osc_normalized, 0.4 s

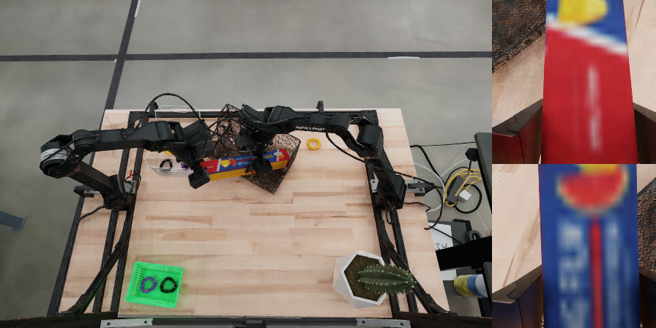R 118 25 86, -34 46 -82, 93 31 -21, 51. L 79 161 123, -8 -37 -93, -92 -32 21, 51. Camera -302 7 1032, 41 2 -91, 0 -100 -2

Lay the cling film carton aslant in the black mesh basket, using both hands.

[0.005, 0.001, 0.003, 0.002, 0.004, -0.006, -0.66, -0.008, -0.001, 0.000, -0.007, 0.016, -0.017, -0.66]
